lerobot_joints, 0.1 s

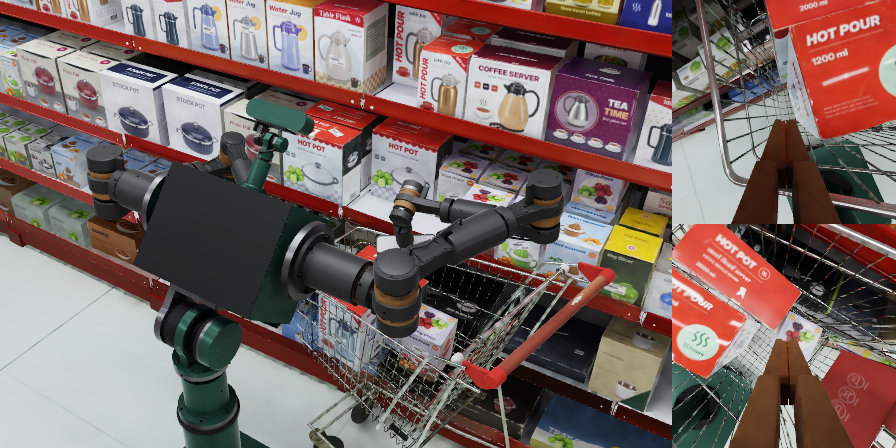R joints 47 63 -6 -123 65 81 71, 526 -233 73, 47 12 -87, 44 -89 12, 0. L joints -37 104 12 -111 -59 95 -104, 465 18 15, 46 -5 -88, -36 -92 -14, 0. Base. Head 0 39. Camera -827 -906 1237, 69 46 -56, 55 -83 0
{"right_j1.pos": 47.4, "right_j2.pos": 63.1, "right_j3.pos": -5.9, "right_j4.pos": -122.6, "right_j5.pos": 65.0, "right_j6.pos": 80.9, "right_j7.pos": 71.0, "right_grip.pos": 0, "left_j1.pos": -36.8, "left_j2.pos": 104.1, "left_j3.pos": 12.1, "left_j4.pos": -111.2, "left_j5.pos": -58.9, "left_j6.pos": 95.0, "left_j7.pos": -103.7, "left_grip.pos": 0, "forward.pos": 0.0, "left.pos": 0.0, "turn_left.pos": 0.0, "pan.pos": 0.0, "tilt.pos": 38.7}

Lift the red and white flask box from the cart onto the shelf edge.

{"right_j1.pos": 45.2, "right_j2.pos": 65.5, "right_j3.pos": -7.7, "right_j4.pos": -123.9, "right_j5.pos": 60.8, "right_j6.pos": 81.1, "right_j7.pos": 82.1, "right_grip.pos": 0, "left_j1.pos": -36.8, "left_j2.pos": 104.1, "left_j3.pos": 12.1, "left_j4.pos": -111.2, "left_j5.pos": -58.9, "left_j6.pos": 95.0, "left_j7.pos": -103.7, "left_grip.pos": 0, "forward.pos": 0.0, "left.pos": 0.3, "turn_left.pos": 0.0, "pan.pos": 0.0, "tilt.pos": 38.7}
